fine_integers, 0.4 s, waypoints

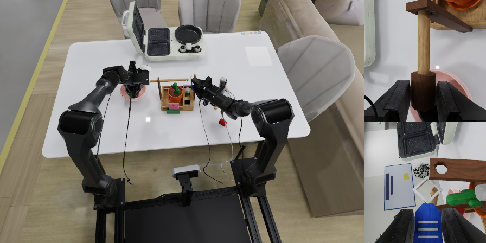R 411 -89 168, 74 67 -9, -14 2 -99, 24. L 459 157 150, 53 -26 -81, -83 5 -55, 24. Camera -188 3 885, 50 -3 -87, -7 -100 -1
41123,-8858,16762,-15085,7666,-5555,2417,45875,15677,15011,-18390,20908,-8359,2363

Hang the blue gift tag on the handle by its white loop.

42310,-9097,15262,-15258,7638,-5529,1718,45562,15713,15214,-18568,20365,-7920,1248
